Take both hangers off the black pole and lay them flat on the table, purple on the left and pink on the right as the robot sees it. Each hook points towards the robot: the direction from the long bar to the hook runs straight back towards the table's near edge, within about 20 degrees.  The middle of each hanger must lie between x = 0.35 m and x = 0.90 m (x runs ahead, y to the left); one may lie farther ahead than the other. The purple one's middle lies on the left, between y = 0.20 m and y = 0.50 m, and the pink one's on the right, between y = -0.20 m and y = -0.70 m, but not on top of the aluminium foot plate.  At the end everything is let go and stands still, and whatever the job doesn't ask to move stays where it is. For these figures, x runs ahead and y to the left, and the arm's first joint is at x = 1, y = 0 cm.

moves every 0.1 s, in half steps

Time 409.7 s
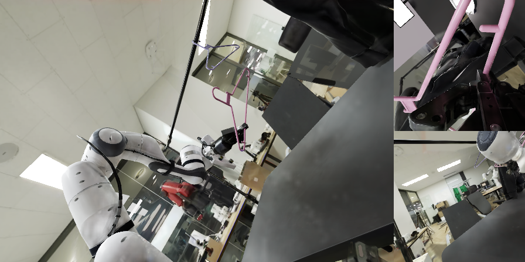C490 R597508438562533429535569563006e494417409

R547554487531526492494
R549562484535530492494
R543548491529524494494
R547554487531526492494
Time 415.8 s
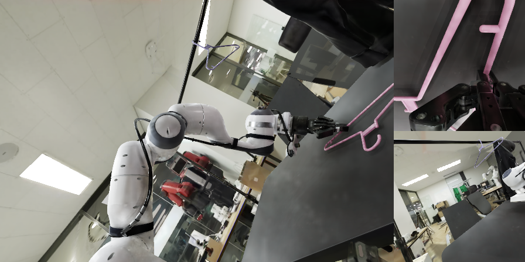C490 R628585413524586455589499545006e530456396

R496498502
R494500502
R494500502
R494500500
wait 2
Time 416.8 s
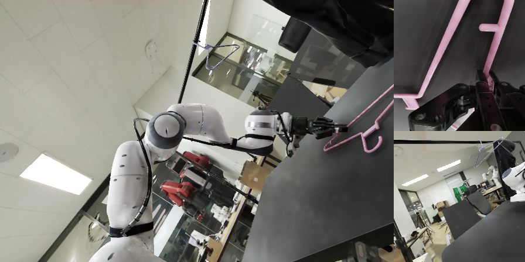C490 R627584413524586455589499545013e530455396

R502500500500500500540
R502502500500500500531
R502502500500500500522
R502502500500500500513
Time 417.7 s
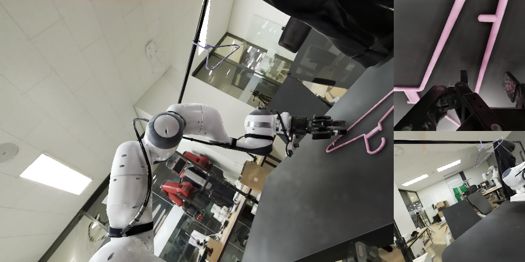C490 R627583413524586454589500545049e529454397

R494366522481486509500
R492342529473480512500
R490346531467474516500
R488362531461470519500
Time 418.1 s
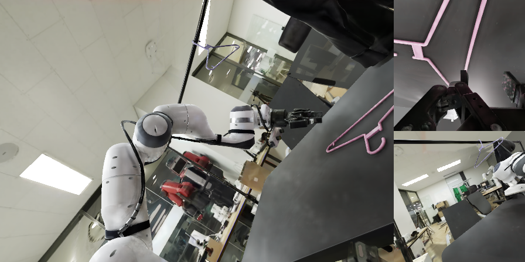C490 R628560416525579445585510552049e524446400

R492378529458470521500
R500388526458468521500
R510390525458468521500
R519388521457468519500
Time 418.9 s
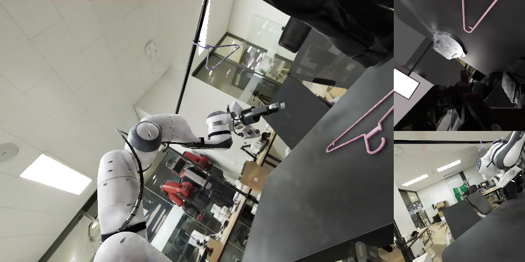C490 R628526424532556424561549562049e516439412

R524382526455466519500
R524382528455466519500
R522380528455466519500
R522380528455468519500
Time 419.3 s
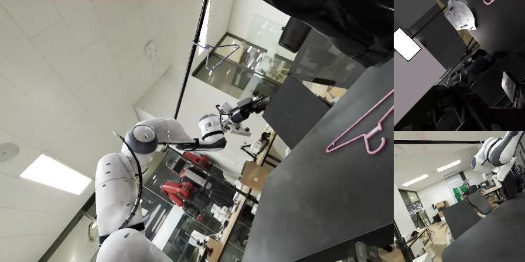C490 R630508428541542419547567558049e512437416

R520380530455468519500
R520380530455468519500
R518382529453466519500
R516382529453466519500
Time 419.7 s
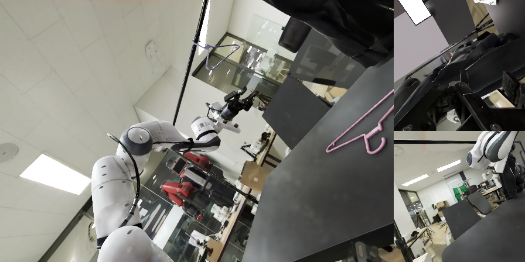C490 R633491432550528418532582548049e508433418

R514384529453466519500
R510384527453466519500
R508384529453466519500
R510386529452464521500
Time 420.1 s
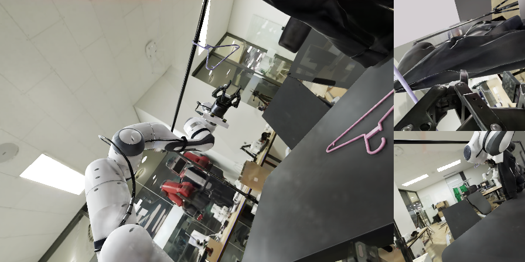C490 R634472436560514421520593532049e504428417

R512388531454464521500
R512390533454462521500
R512390533454462521500
R512392535452462523500
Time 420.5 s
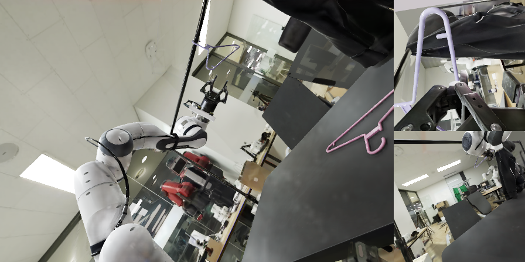C490 R636455440571503429508599513049e498422414

R506428527465472517500
R503462518477480512500
R501492514487488507500
R505506514492490505500
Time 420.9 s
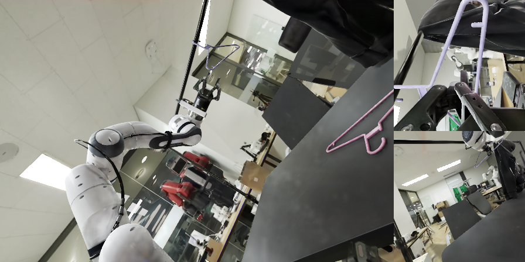C490 R636447441575500434503600504049e494418412

R507508515494490504500
R509504515494490504500
R505500510496494502500
R502498506
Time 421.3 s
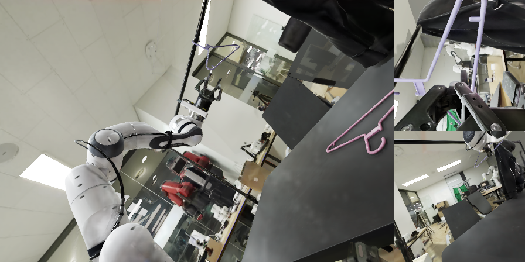C490 R637448442577500436501600501049e494418412

R500496504
hold
hold
hold
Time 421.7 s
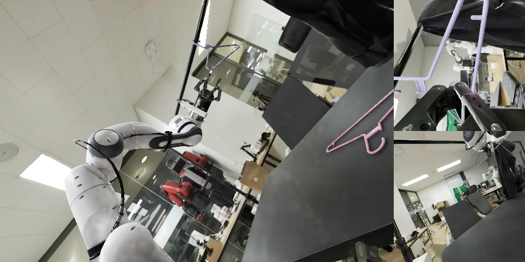C490 R637447443578500437501600501049e494418412

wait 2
R523502482
R543500465
R557500454502502500500
R551500464
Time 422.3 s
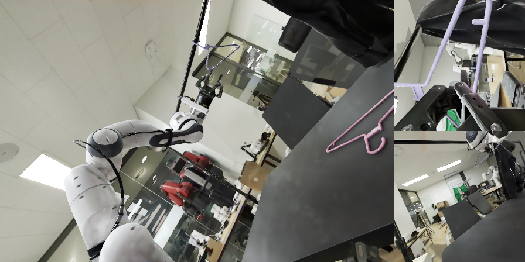C490 R639448439578500437501600501049e494418411

R550498472
R547500481
R549502486502502500500
R547504487
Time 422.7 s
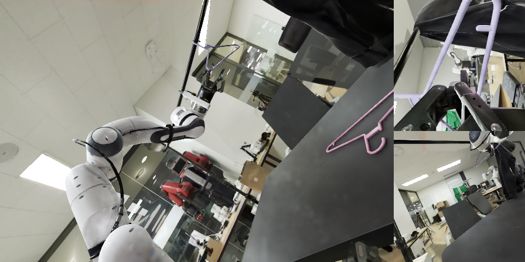C490 R644447433577500437501600501049e496419410

R545504489
R541504493
R538502495
R538502495500504500500
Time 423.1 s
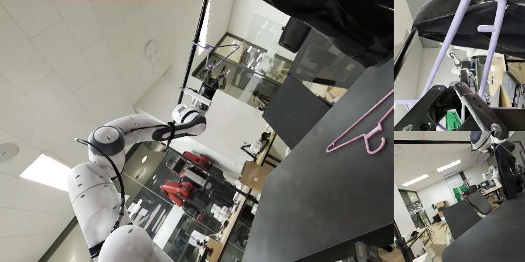C490 R647447431577501436500600501049e498420409

R539502493
R534504494
R530506498502502500460
R526504502502502500460
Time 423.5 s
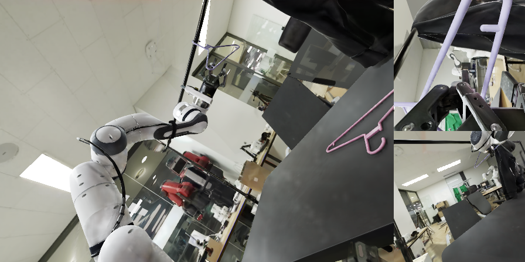C490 R649447430577500436500600501041e499421410

R524504504502502500460
R522504504502502500464
R522506504502502500473
R518506503502502500483
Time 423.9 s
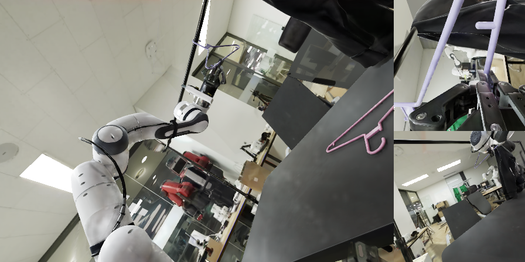C490 R650447430577500436500600501008e500421410

R514504503502502500493
R508502503502500500493
R502500502502500500493
hold
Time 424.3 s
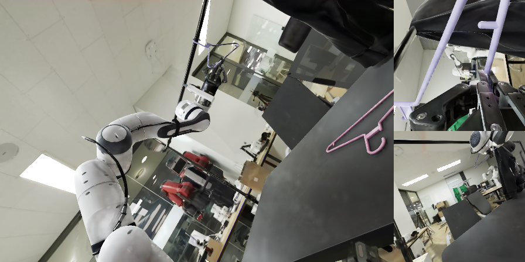C490 R652447430576500435501600502007e502423411

R496500500
R494502500
R494502500
R494502500
R494502498
R494502498
R494502498
R494502498
R494502498
R494502498
R494500498
R494500498
R494500498
R496500498
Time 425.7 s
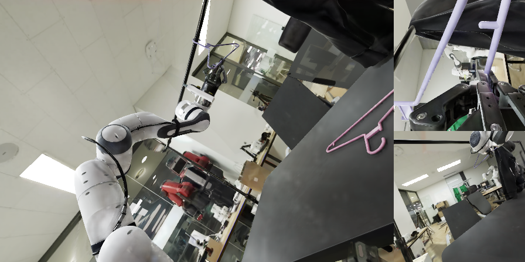C490 R652448430576501435501600502007e502423410

R496498498
hold
hold
hold
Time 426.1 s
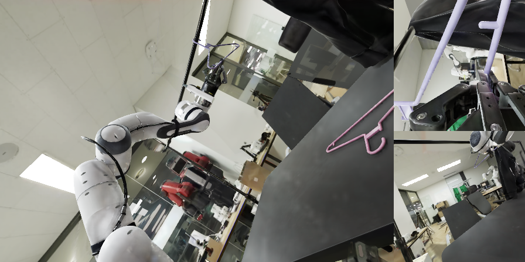C490 R652448430576501435500600502007e501423410

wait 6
R498486500
R496470498
R494458498
R492452495
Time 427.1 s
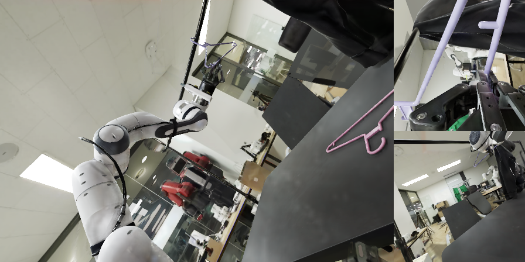C490 R651444429576500435501600502007e500422410

R484460493
R479472490
R469488486
R459498481
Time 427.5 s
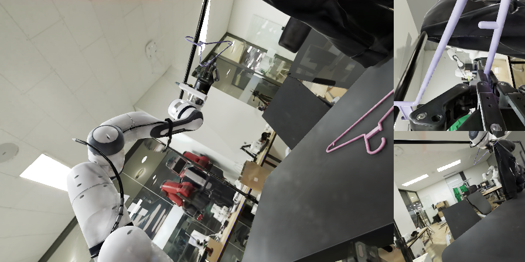C490 R648439428576500435502600502007e497419408

R446504476
R434504469
R420506464
R411508459
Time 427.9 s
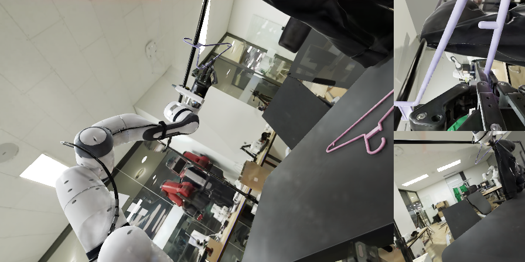C490 R641440424576502435500600502007e491414405

R421528484510508495493
R433548511521516491493
R454552529523518490493
R466560548525520488493
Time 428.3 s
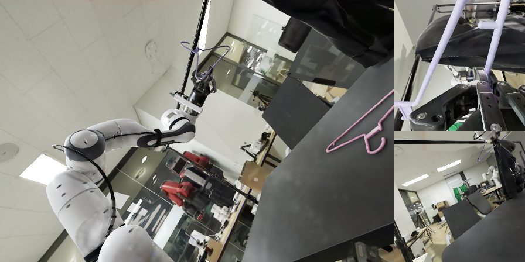C490 R630446424572506431502599511007e486412404

R476566552527522488493
R486560549525522488493
R486558553525524488493
R484558557527524486493
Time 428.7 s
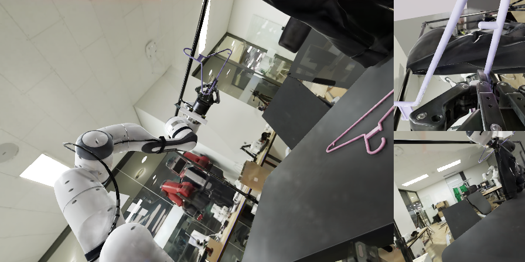C490 R624456430566512426508597523007e489414409

R478562561527524486493
R489544547521518489493
R487544547519518489493
R480546549521520489493
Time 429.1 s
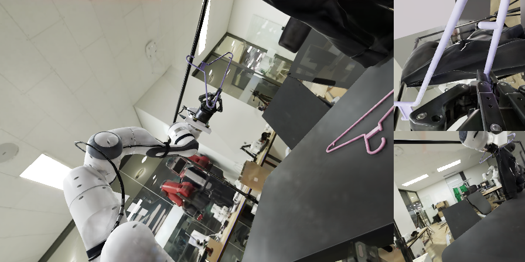C490 R618464437560518422514594533007e491418414

R472556554523522490493
R478544549519518491493
R476548550519518489493
R474552550521520489493
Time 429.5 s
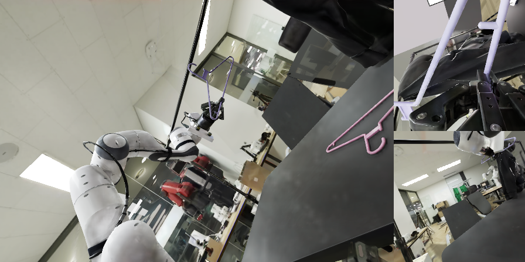C490 R612471443555524420520589541007e493421418

R468560554523522490493
R479548547519518491493
R476550550519518489493
R472554552521520489493
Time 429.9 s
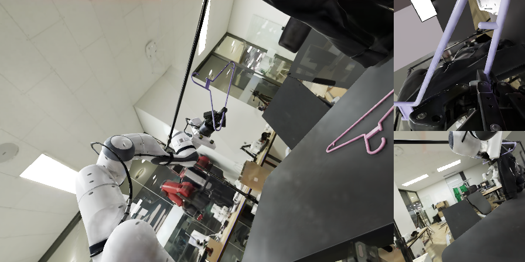C490 R606479449550531419526584548007e494424422

R466560556523522490493
R477548546519518491493
R474550548519518491493
R472554550521520489493
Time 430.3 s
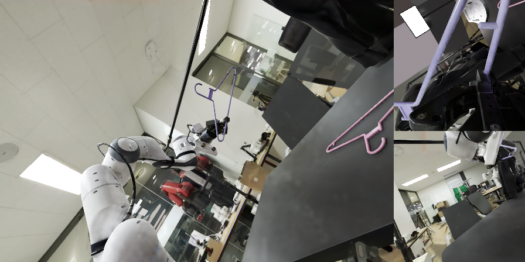C490 R600486455545537419531579553007e495426425

R464562556523522490493
R475550546517518491493
R472552548517520491493
R470556550519522491493
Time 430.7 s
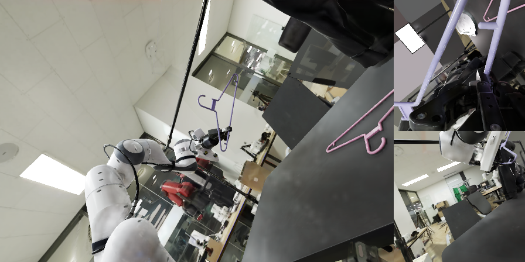C490 R593494462540544420539571558007e495429428

R464564556523524492493
R475550546519518493493
R472552548519518491493
R468556550519520491493
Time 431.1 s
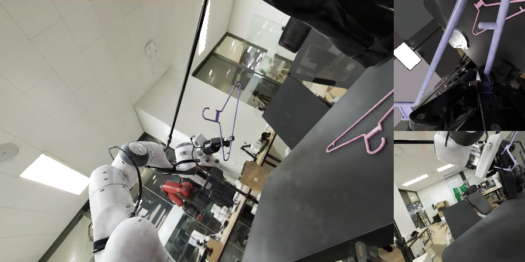C490 R588501468536550421545565562007e496432431

R462564555523524490493
R475552546517518491493
R474554548519518491493
R470560550521520491493
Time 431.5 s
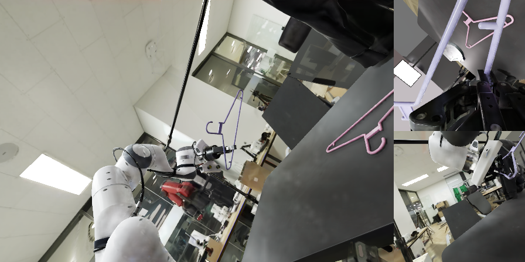C490 R580509475531557424553556564007e496434434

R466568558525522492493
R478556549521518493493
R478558553521516491493
R476564554523518492493
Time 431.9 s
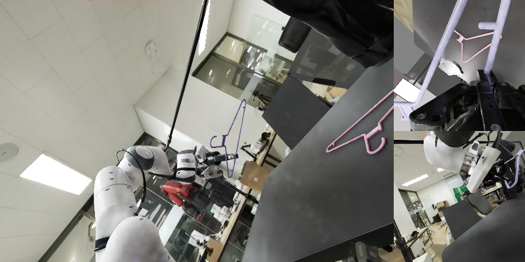C490 R573517481527563427560548564007e496436435

R469572562525520490493
R478558551521516491493
R476560552521516491493
R472564554523518492493
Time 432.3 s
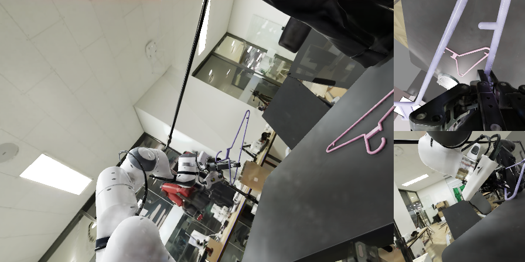C490 R567524488524570432566539564007e495438437

R466572558525520492493
R475560544519516493493
R473562544519516491493
R468566548521518491493
